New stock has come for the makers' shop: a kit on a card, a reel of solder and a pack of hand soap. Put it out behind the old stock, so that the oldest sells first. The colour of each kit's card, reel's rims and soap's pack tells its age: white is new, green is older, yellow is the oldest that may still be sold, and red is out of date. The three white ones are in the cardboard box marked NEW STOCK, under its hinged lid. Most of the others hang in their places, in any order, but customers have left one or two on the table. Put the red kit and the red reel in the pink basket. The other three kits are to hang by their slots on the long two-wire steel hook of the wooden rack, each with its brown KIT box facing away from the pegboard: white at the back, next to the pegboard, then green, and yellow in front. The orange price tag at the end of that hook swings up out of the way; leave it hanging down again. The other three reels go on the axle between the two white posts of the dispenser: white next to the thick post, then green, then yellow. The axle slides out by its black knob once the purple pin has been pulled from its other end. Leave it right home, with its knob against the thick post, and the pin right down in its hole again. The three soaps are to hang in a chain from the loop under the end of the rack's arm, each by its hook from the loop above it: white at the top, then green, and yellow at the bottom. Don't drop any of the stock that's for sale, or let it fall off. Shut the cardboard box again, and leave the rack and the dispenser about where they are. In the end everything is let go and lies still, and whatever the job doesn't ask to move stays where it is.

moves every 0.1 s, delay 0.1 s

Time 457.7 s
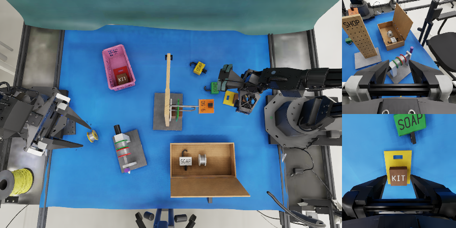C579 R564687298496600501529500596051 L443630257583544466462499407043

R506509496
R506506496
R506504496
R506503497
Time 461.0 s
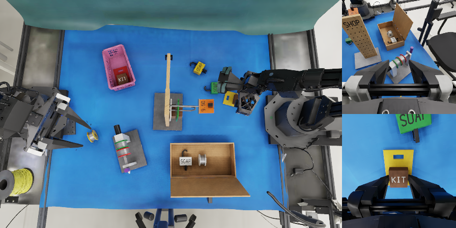C579 R565689297498600500528500596038 L443630257583544466462499407043

R500500500500501500484
R500500500500500500492
R500500500500500500492
R500500500500500500492
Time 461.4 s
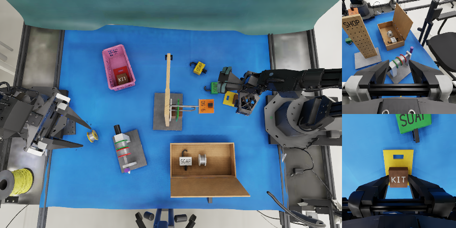C579 R565689297498600500528500596037 L443630257583544466462499407043

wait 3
R497488497500500503490
R494476494501499505490
R487474489502498511490
R480478484502496515490
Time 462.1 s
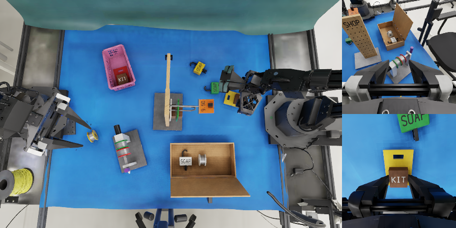C579 R564684296492600501528501596037 L443630257583544466462499407043

R475485484502496518490
R473489485503497518490
R472491490504497519490
R471492492505497519490
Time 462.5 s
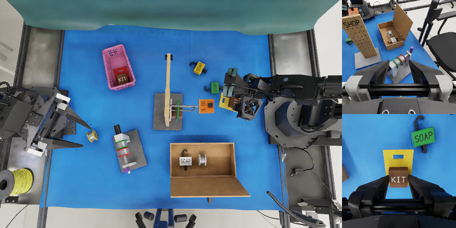C579 R555680291471596504523503597037 L443630257583544466462499407043

R470492496506498519490
R469493497506498519490
R469494498506499520490
R471497497506499519490
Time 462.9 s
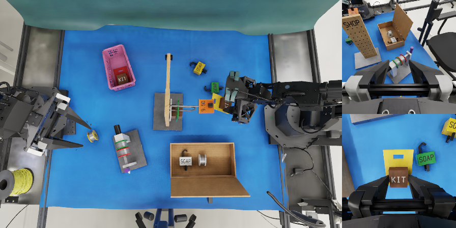C579 R545678291450586510521501598037 L443630257583544466462499407043

R473497493505498520490
R475497490505497521490
R480497487504495522490
R485497486503495522490
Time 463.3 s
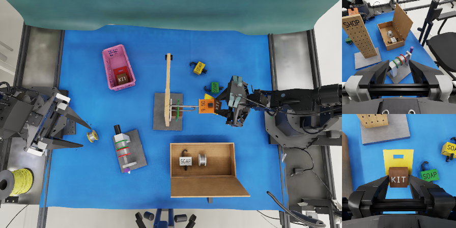C579 R537677289431571514519500598037 L443630257583544466462499407043

R490495485502494521490
R493493486502494521490
R495490489501495521490
R495487491501495521490
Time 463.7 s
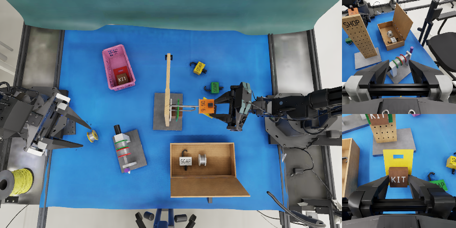C579 R534675285415551511514501599037 L443630257583544466462499407043

R493482492501494522490
R491479494500494522490
R490475495500496522490
R489472494500497522490
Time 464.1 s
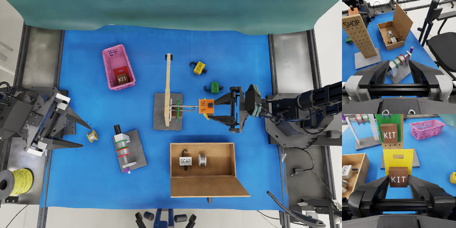C579 R530668284404527507508502600037 L443630257583544466462499407043

R488470490501497522490
R488468486502496522490
R486476488502497516490
R487485492501498510490
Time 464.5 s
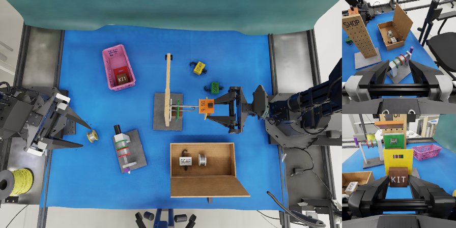C579 R527659281400504505505502600037 L443630257583544466462499407043

R488493496500499505490
R489494497500499504490
R489495496500499504490
R489495496500499504490
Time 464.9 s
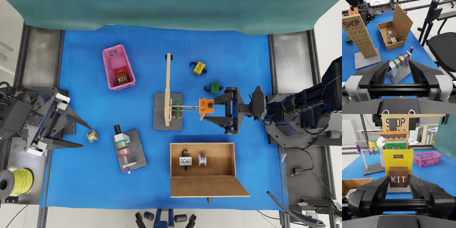C579 R524658281400500505505502600037 L443630257583544466462499407043

R491495495501498504490
R494496496500499503490
R496497496
R497496496
